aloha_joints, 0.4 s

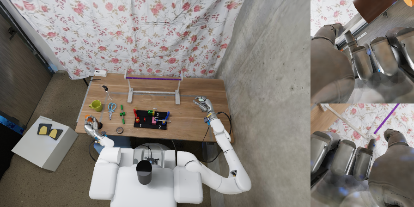R joints -115 -60 45 -126 50 -3 0, 488 -316 349, 42 86 -28, -82 49 30, 22, tips -60 -145 235, -56 -174 235, -29 -143 139, -8 -144 135, 11 -149 126. L joints 87 -6 -20 -106 14 -17 44, 380 505 204, 100 5 -2, -5 100 -7, 2, tips -56 161 215, -58 172 217, -33 154 124, -12 156 120, 8 162 113. Camera -193 -43 1420, 51 2 -86, 5 -100 0
[1.514, -0.106, -0.357, -1.857, 0.246, -0.305, 0.769, 0.02, -0.056, 0.161, 0.215, -0.058, 0.172, 0.217, -0.033, 0.154, 0.124, -0.012, 0.156, 0.120, 0.008, 0.162, 0.113, -2.008, -1.051, 0.786, -2.197, 0.879, -0.053, -0.005, 0.23, -0.060, -0.145, 0.235, -0.056, -0.174, 0.235, -0.029, -0.143, 0.139, -0.008, -0.144, 0.135, 0.011, -0.149, 0.126]

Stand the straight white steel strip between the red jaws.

[1.536, -0.111, -0.359, -1.958, 0.235, -0.218, 0.744, 0.00, -0.057, 0.160, 0.215, -0.058, 0.172, 0.217, -0.033, 0.154, 0.124, -0.012, 0.156, 0.120, 0.008, 0.162, 0.113, -2.008, -1.051, 0.786, -2.197, 0.879, -0.053, -0.005, 0.25, -0.059, -0.145, 0.235, -0.056, -0.174, 0.235, -0.029, -0.143, 0.139, -0.008, -0.144, 0.134, 0.011, -0.149, 0.126]
